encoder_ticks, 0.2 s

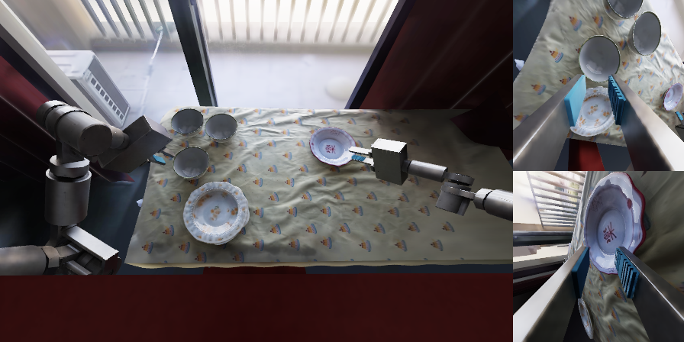R joints 141 -43 -14 58 25 27 -51, 488 -363 87, 60 57 -55, -36 -43 -83, 30. L joints -105 -94 117 -121 -4 114 -64, 400 260 209, 32 -19 -93, 49 -80 33, 26. Torso joints 255. Base. Head 0 62. Camera 61 0 767, 47 -1 -89, 0 -100 1
3647,1561,1894,2706,2332,2351,1473,30,857,973,3381,676,2000,3345,1324,26,255,0,0,2048,2048,2753

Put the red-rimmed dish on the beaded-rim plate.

3646,1584,1878,2684,2326,2407,1501,29,857,973,3381,676,2000,3345,1324,26,255,0,0,2048,2048,2752
